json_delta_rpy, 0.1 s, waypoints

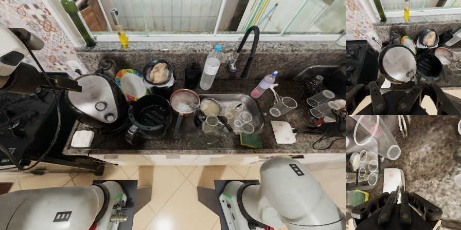R 327 -730 43, 29 30 -91, -12 -93 -35, 9. L 347 361 398, 49 -1 -87, -3 -100 0, 88. Camera 67 0 716, 49 0 -87, 0 -100 0

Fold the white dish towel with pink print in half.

{"right": {"position": {"x": -0.5, "y": -0.1, "z": 0.2}, "rotation": {"roll": 0.1, "pitch": -0.1, "yaw": 0.0}, "grip": 0.35}}
